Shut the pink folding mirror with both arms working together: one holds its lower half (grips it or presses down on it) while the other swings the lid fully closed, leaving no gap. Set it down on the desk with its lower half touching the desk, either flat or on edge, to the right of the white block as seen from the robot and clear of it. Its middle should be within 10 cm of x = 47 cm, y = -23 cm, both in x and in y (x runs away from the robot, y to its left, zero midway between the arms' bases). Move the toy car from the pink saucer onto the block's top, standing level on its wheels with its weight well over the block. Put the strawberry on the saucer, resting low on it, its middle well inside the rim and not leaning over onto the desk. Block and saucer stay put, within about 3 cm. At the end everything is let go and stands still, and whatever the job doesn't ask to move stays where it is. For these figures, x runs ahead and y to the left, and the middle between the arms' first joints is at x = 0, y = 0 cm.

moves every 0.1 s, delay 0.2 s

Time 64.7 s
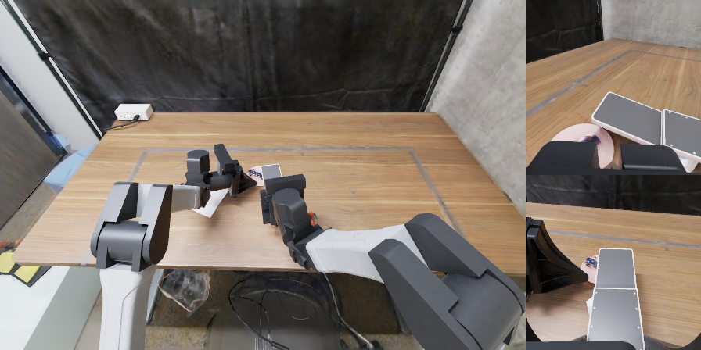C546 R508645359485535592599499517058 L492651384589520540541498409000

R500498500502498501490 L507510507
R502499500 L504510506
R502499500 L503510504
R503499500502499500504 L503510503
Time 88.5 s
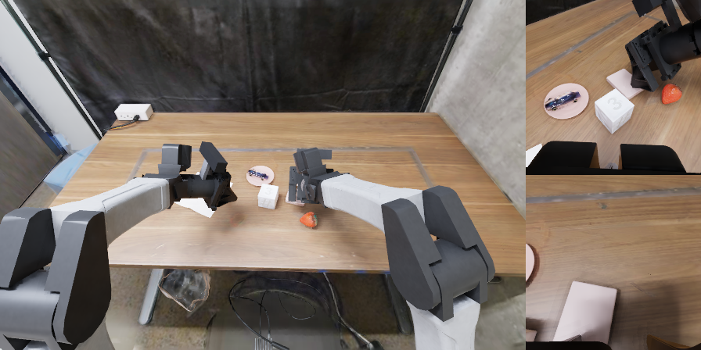C546 R533654371512571569599497486072 L478637357575551542551495414000

R499473505505502502500
R498474506505501502500
R497479506505501502500
R498488504503500501500
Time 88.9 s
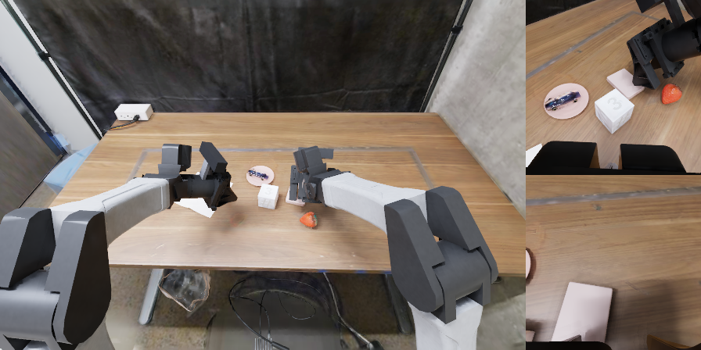C546 R534651370514571569599497484072 L478637357575551542551495414000

hold
R499506499
R500506499
R500506499
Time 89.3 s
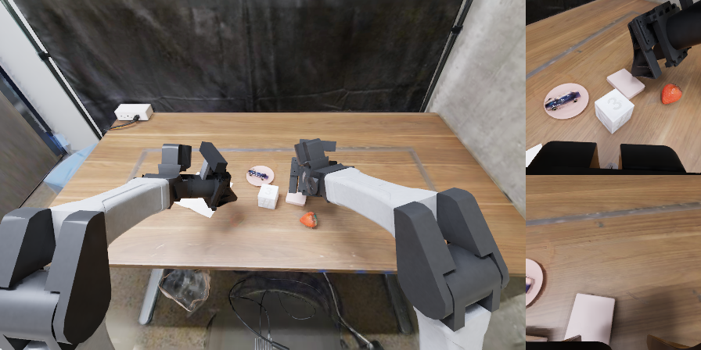C546 R533646372513568572598499483072 L478637357575551542551495414000

R500506499
R500506499
R500506499
R500506499
R500506499
R500506499
R500505499
R500505499
R500505499
R500505499
R500505499
R500504499
R500503500
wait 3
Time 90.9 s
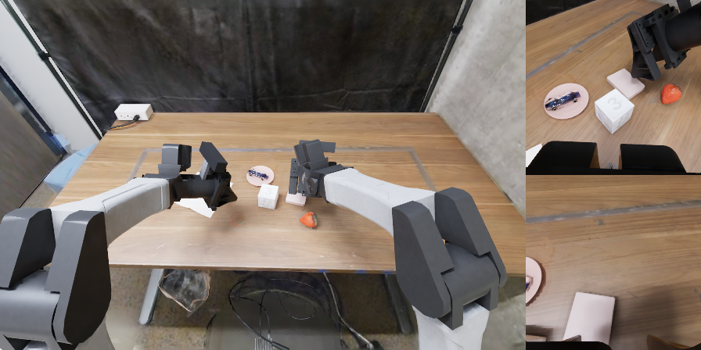C546 R533647372513568572599499483072 L478637357575551542551495414000

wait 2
R499501502499501501500
R498502503498502501500
R495503508495504501500
R493501512493505502500
R491499515492507503500
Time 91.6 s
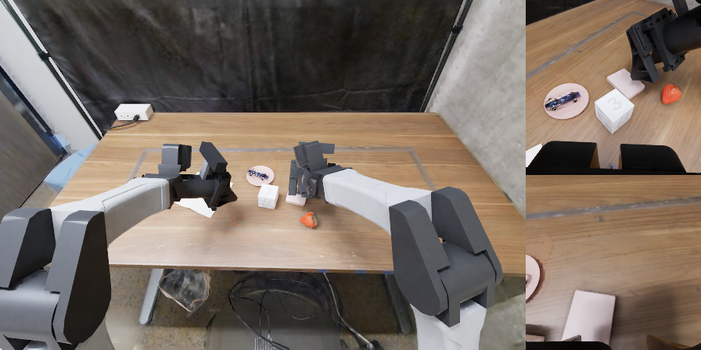C546 R533649372514570570598498483072 L478637357575551542551495414000

R491500513490508503500
R492503508488508503500
R493507504486508502500
R496508497486507502500
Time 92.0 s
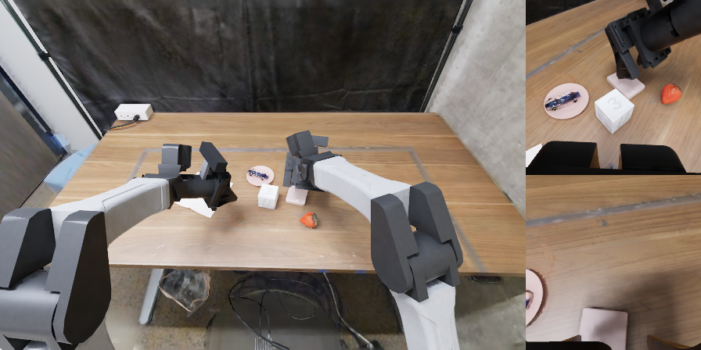C546 R529649380515573566598500478072 L478637357575551542551495414000

R498507495488506501500
R500505490489505501500
R501502491492504500500
R501499492494503500500
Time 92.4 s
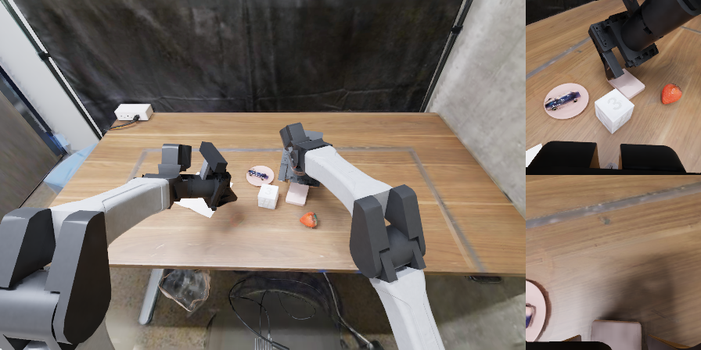C546 R527652383516579559596500473072 L478637357575551542551495414000

R501498494496503500500
R501497496497502501500
R501497497
R501496498
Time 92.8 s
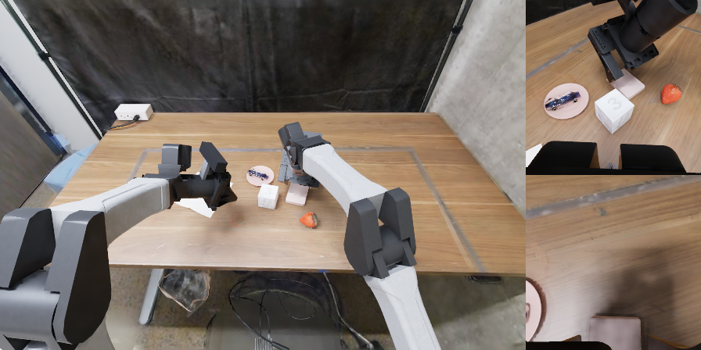C546 R527653382518582554596499471072 L478637357575551542551495414000

R501495499
R501496500
R501497499
hold
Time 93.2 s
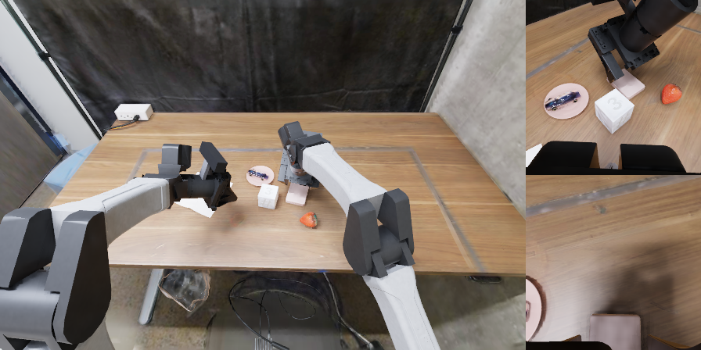C546 R527652382517583553596499470072 L478637357575551542551495414000

hold
hold
R500503501
R500507501
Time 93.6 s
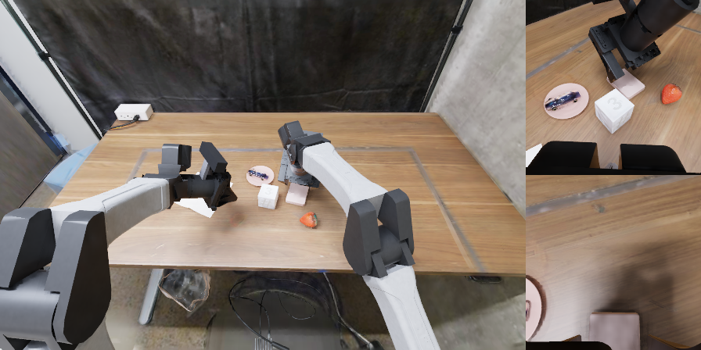C546 R527652381518583552595499470072 L478637357575551542551495414000

R501512501
R501517501
R500516501
R499511503
R498505505503500500500
R500504502
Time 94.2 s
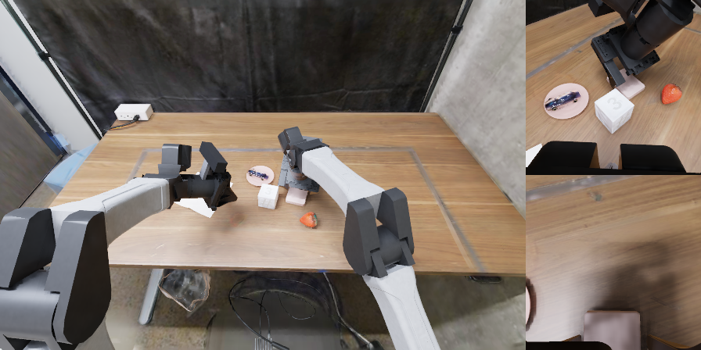C546 R527657380518584551595498470072 L478637357575551542551495414000

R501503501
R501503501
R501502501
R501502501
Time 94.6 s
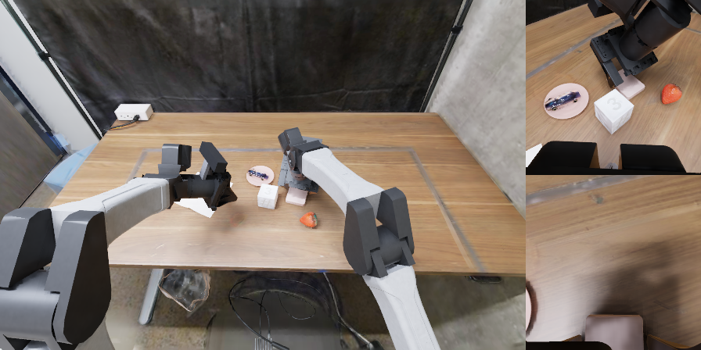C546 R527657381518584552595499469072 L478637357575551542551495414000

R502502500
R502501500
R502501500
R502501500500500499477
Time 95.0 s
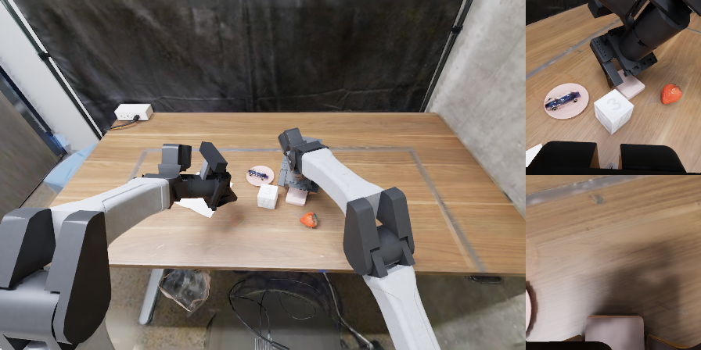C546 R527658381517583552595499469072 L478637357575551542551495414000

R502501500500500499477
R502501499500500499488
R502501498499500499491
R502501498499500499491
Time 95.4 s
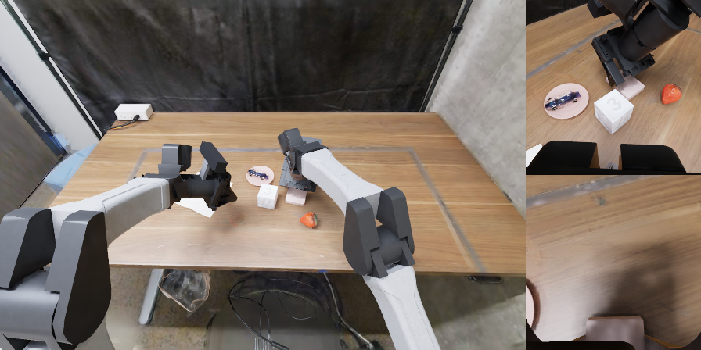C546 R526658382517583553595500470059 L478637357575551542551495414000

R502501498499500499491
R503494497
R505486497
R509476497
R512465497
R519460496500499499490
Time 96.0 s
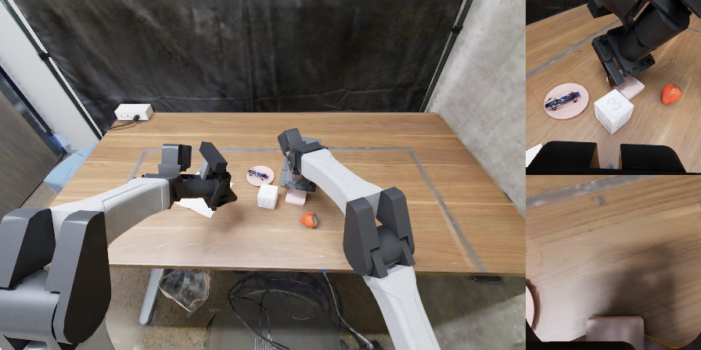C546 R526658382517583553595500470059 L478637357575551542551495414000

R522457498502498501490
R529460496504495502490
R533462493505493503490
R535463495507491504490
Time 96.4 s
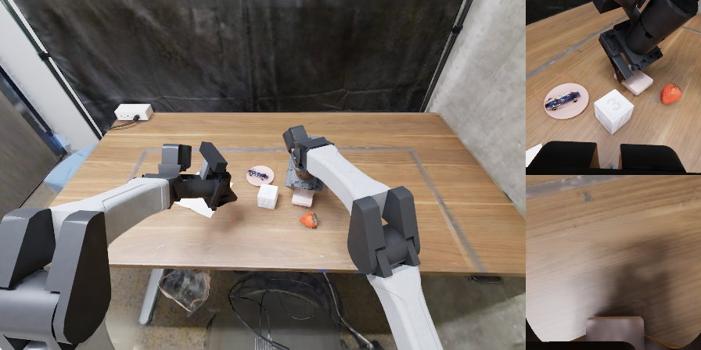C546 R532655378520585548595494471058 L478637357575551542551495414000

R534464501510490505490
R533464505512489506490
R532465505512488506490
R530465506512487506490
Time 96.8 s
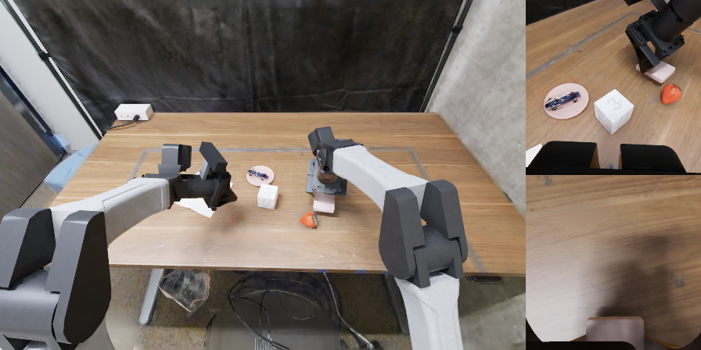C546 R547653369518588544597492476058 L478637357575551542551495414000

R529466506512487505490
R520473509511489504490
R512480510511490504490
R501489514510492503490
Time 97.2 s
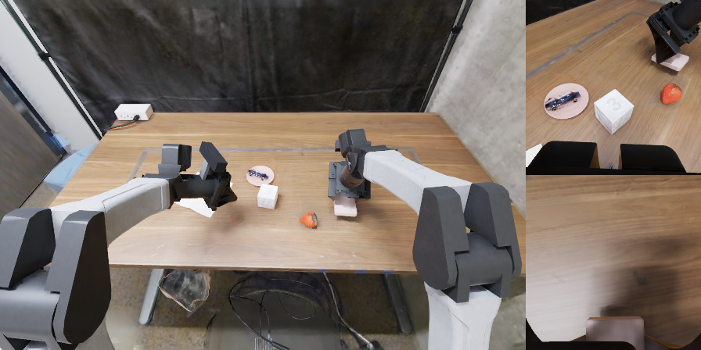C546 R560651365512588546598495483058 L478637357575551542551495414000

R495496514510494503490
R492496517510496503490
R493496518510497503490
R493496518509498503490
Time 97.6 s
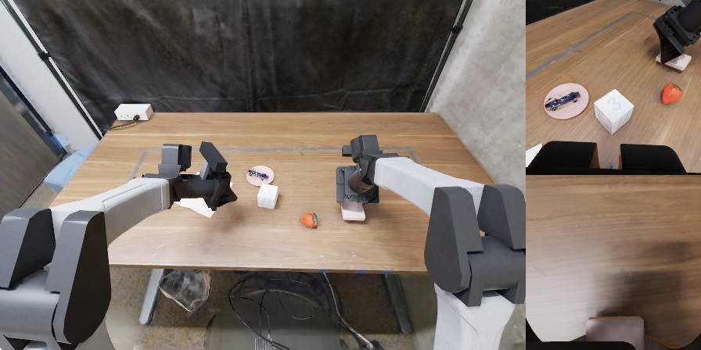C546 R564655363510587548599496488058 L478637357575551542551495414000

R493499517509498503490
R493500515507498503490
R493502514506498503490
R493499513505498503490
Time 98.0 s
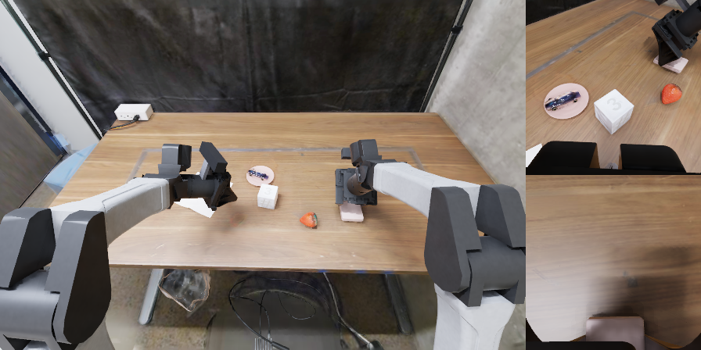C546 R564657364509586551599496488058 L478637357575551542551495414000

R494500512505498503490
R494499510504498503516
R494499509503498503516
R494499508503498502513
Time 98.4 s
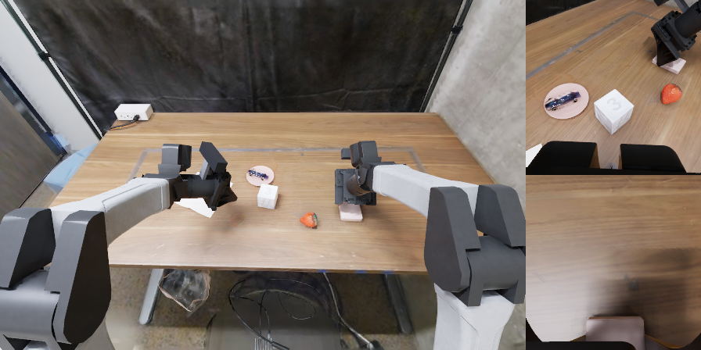C546 R564657366509584553599497488059 L478637357575551542551495414000

R493499508503498503500
R494499507502499503500
R495499505
R497499504
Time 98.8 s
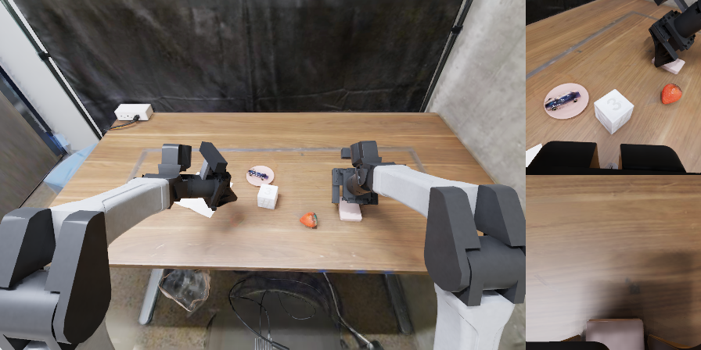C546 R564657367508584554599498489074 L478637357575551542551495414000

R497498504
R498498504
R499498503
R499498501
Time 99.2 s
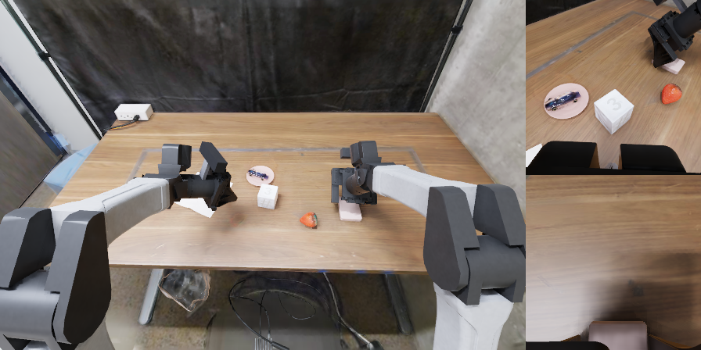C546 R563658367506584555599499490074 L478637357575551542551495414000

R500498501
R500498501
R501498500
R501498500
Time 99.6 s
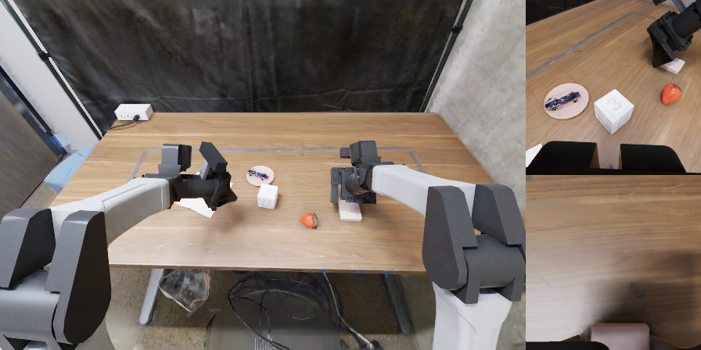C546 R563658368506584555599500490074 L478637357575551542551495414000

R501498500
R501498500
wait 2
R501492499
R501484499
R501471500
R500459501
R493459503504493501500
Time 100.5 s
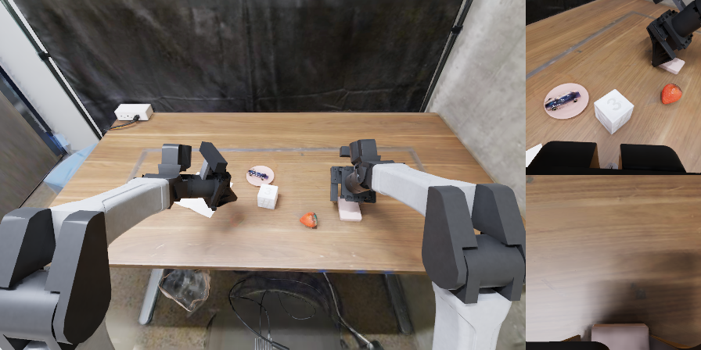C546 R562656368506584555599500490074 L478637357575551542551495414000

R487463504507487502500
R475472507511476503493
R465476513515468504493
R457479519519462506493
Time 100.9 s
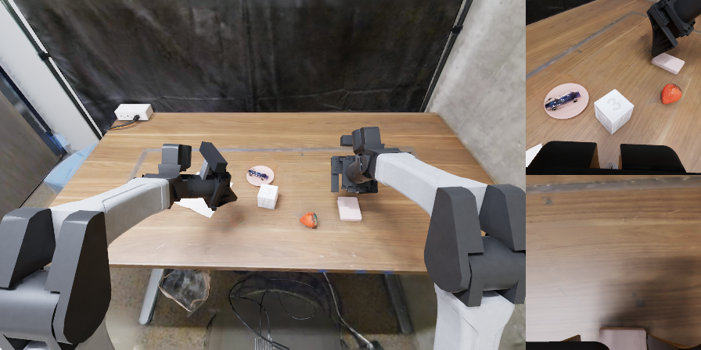C546 R561648371502582558600501495071 L478637357575551542551495414000

R453479522522459506500
R451478524524458507492
R450481525525457507500
R446489524523457509494
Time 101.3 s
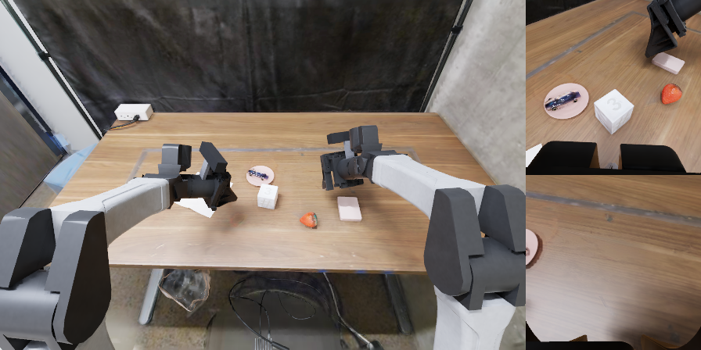C546 R549644377476572565596506529060 L478637357575551542551495414000

R442498523521457511500
R436504522520458514493
R431505519519459517500
R434503515517463518495
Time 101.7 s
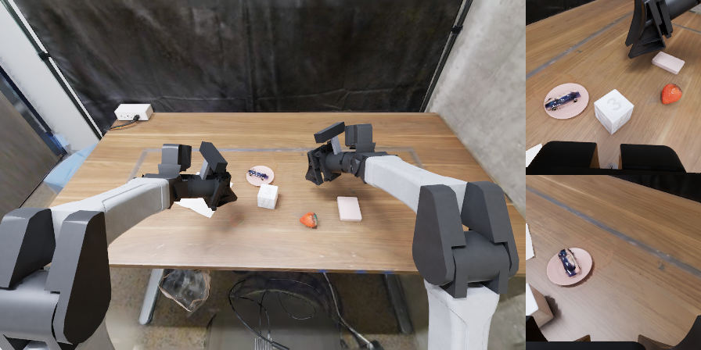C546 R534642385444554563577505564052 L478637357575551542551495414000

R440500512516466517500
R456497506513474514500
R469494504511480511500
R481494501508486507500
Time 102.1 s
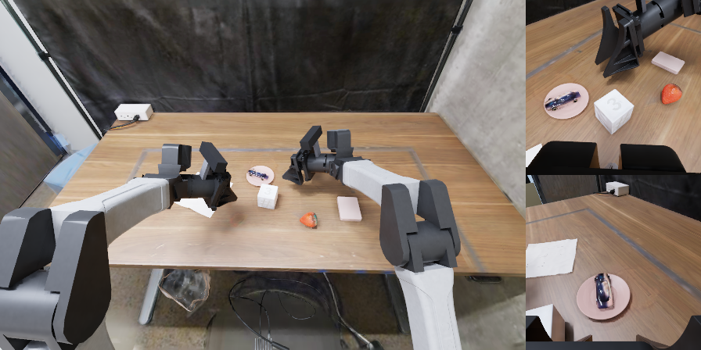C546 R515646392418535545550505587048 L478637357575551542551495414000

R488495501506490505500
R493498500504494503500
R496501499503496502500
R498504498502497501500
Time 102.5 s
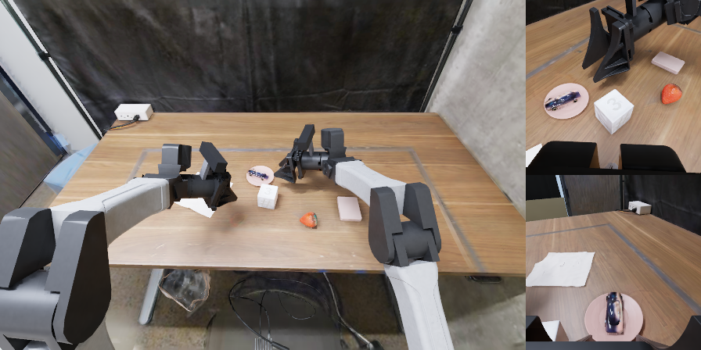C546 R508644393410526536538503593048 L478637357575551542551495414000

R498505499
R499505499
R499505499
R499505500
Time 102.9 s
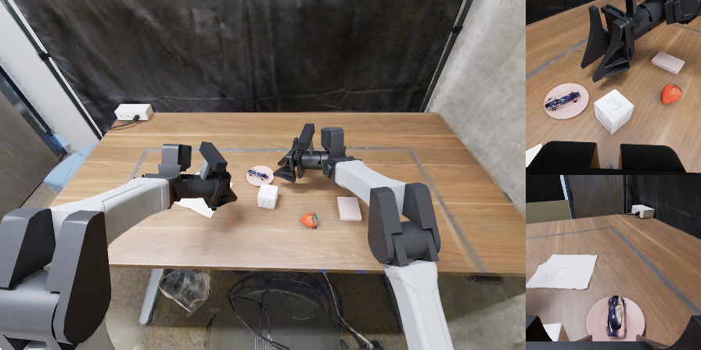C546 R508644393409525534536502593048 L478637357575551542551495414000

R500502500
hold
hold
hold
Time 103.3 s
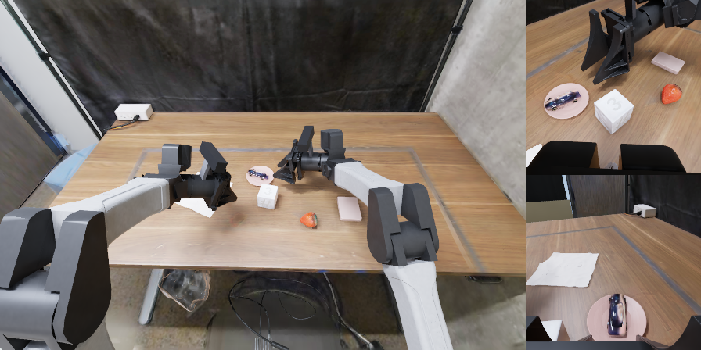C546 R508645393409524533535502594048 L478637357575551542551495414000

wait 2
R495502502
R490505505
R483508508500501500495
R478512509499502500495
R477514510498503500500
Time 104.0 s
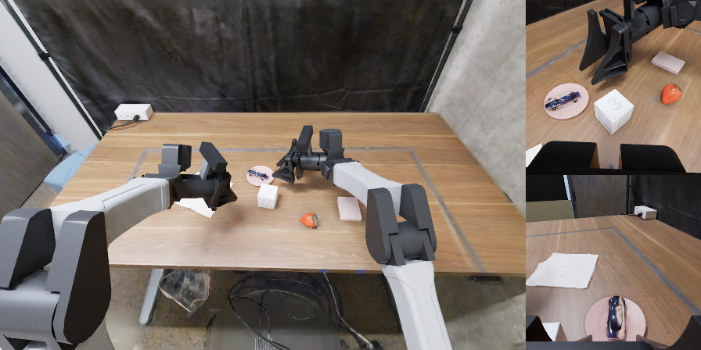C546 R506645394409524533534500594046 L478637357575551542551495414000

R478515511497504499500
R483514511498504499500
R488513510497505499500
R492514508496505499500
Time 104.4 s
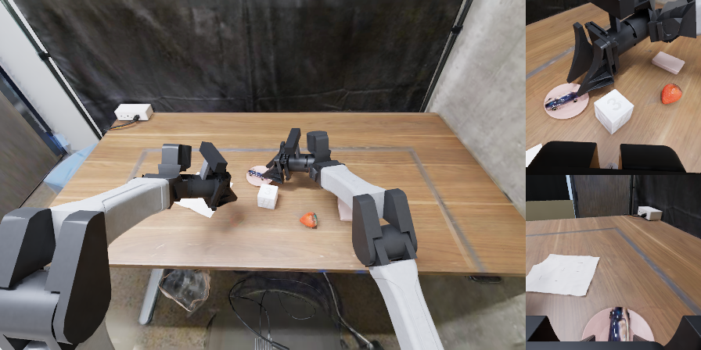C546 R498649396408523532532498595042 L478637357575551542551495414000

R494516507496504499500
R494517506496504499500
R494517504495504499500
R495515502495503499500
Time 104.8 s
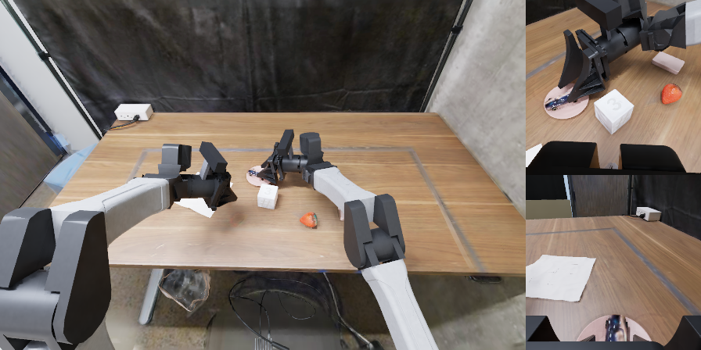C546 R494651399408522533533497594042 L478637357575551542551495414000

R496512502495503499500
R499509501495503499500
R501507501495503499500
R502507500495503499500
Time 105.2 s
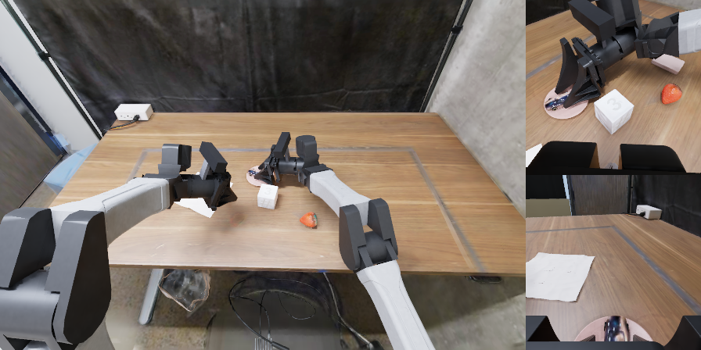C546 R491654400408522534534497594042 L478637357575551542551495414000

R503507500495503499500
R503507500495503499500
R503507500495503499500
R502507500496503499500
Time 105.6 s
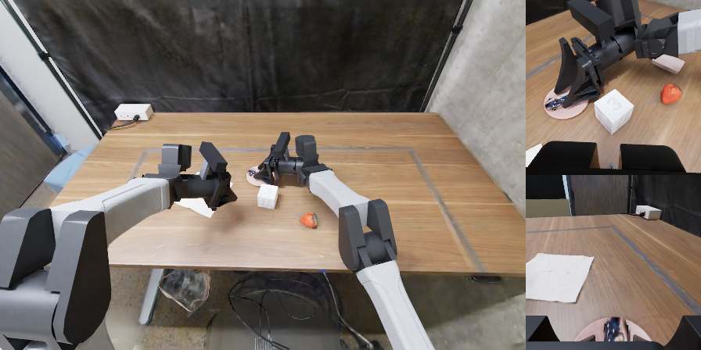C546 R491654400408522534534497594042 L478637357575551542551495414000

R502506500497502499500
R501504499
R501504499
R500503499
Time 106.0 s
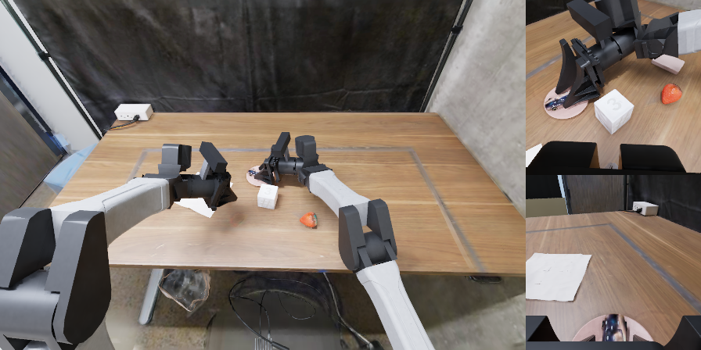C546 R492655400409524535536500593042 L478637357575551542551495414000

R500502499
R500502499
R500502499
hold
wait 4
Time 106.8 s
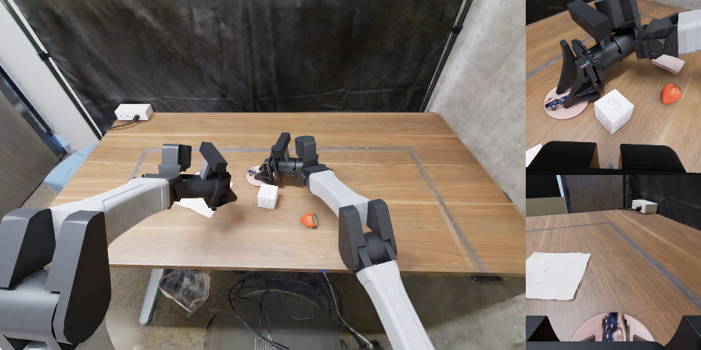C546 R492656400410524536537500593042 L478637357575551542551495414000

hold
hold
hold
R500499500500500500476
R500499500500500500476
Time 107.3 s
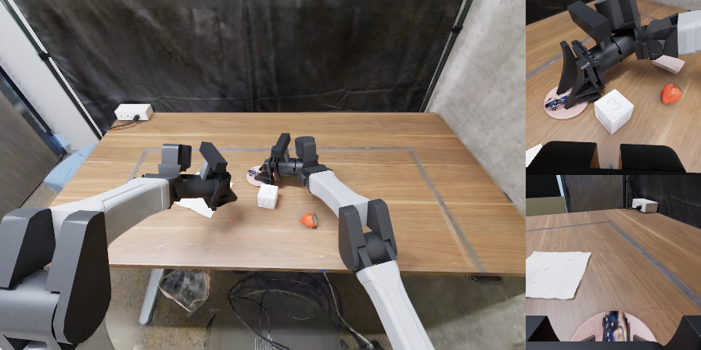C546 R492656400410524535537501593042 L478637357575551542551495414000

R500499500500500500487
R500499500500500500493
R500499500500500500493
R500499500500500500493
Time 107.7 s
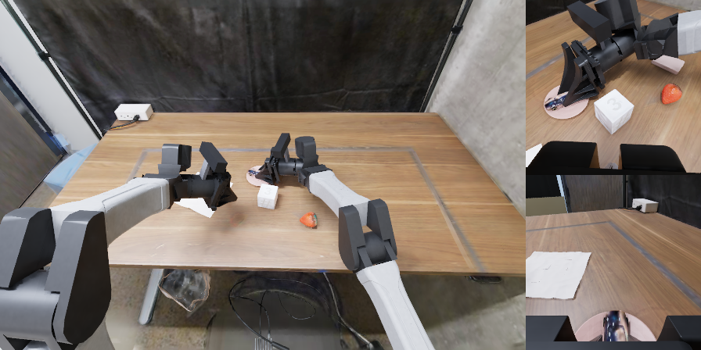C546 R492656400410524535537501593026 L478637357575551542551495414000

R500492500
R501485500
R502472499
R503459499
R504448497
R504437497
R506432494504499501490
R507430490506498501490
R509437481507496500490
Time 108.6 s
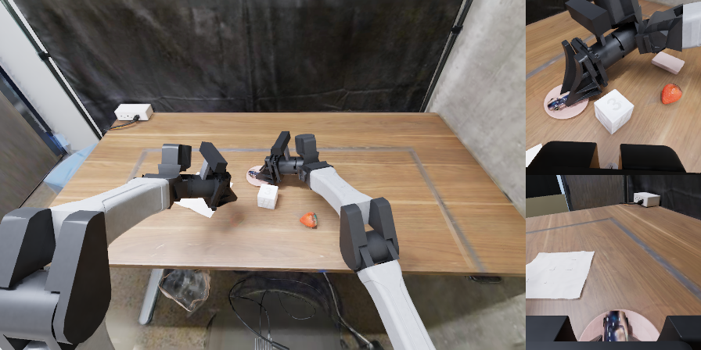C546 R492653398410528534537506593026 L478637357575551542551495414000

R508446474507495500490
R509455470507494500490
R509458470508494500490
R509457472510493501490
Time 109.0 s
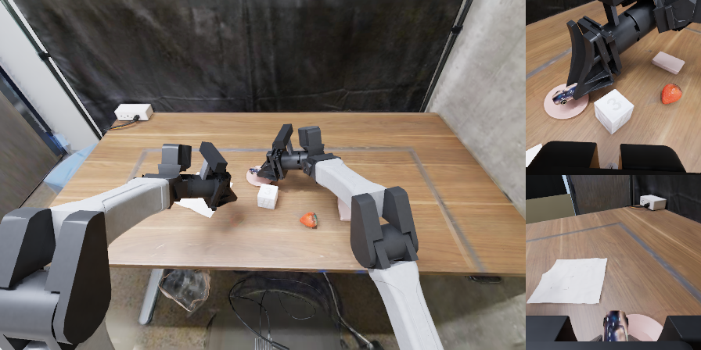C546 R494645390410531530534508594025 L478637357575551542551495414000

R509454473511493501490
R509456477512494502490
R509461479512494502490
R507471487511496502490
